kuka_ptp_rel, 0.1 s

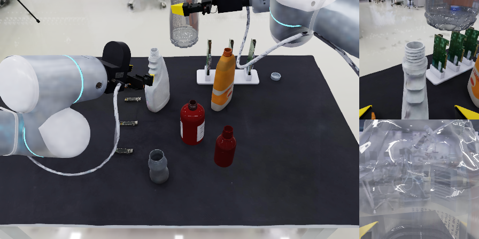R joints 1 -69 39 59 -12 52 -65, 845 -8 340, 23 95 -20, 97 -23 0, 73. L joints 3 -48 9 100 29 106 25, 752 113 180, 71 -48 -52, -57 -82 0, 74. Camera 116 19 689, 67 -2 -75, -5 -100 -2

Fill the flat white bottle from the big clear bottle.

R: PTP_REL {A1 0.01, A2 0.00, A3 0.00, A4 0.01, A5 0.01, A6 0.06, A7 0.02}
R: GRIP(31.4)
L: PTP_REL {A1 0.06, A2 -1.00, A3 -0.13, A4 -1.06, A5 -0.21, A6 -0.09, A7 0.09}
L: GRIP(75.1)
